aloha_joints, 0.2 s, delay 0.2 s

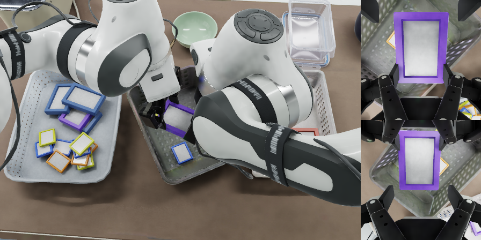R joints 22 -5 19 -128 11 135 -33, 395 -6 158, 9 22 -97, 94 -35 1, 87. L joints -29 -2 -10 -124 -12 125 82, 419 63 137, -6 -16 -99, -93 36 0, 66. Camera 11 -2 858, 48 4 -88, 8 -100 -1
[-0.514, -0.037, -0.181, -2.170, -0.212, 2.173, 1.425, 0.75, 0.389, -0.095, 0.337, -2.240, 0.192, 2.353, -0.577, 1.00]

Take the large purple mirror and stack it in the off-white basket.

[-0.508, -0.032, -0.186, -2.166, -0.209, 2.171, 1.418, 0.57, 0.388, -0.091, 0.336, -2.234, 0.208, 2.346, -0.590, 1.00]
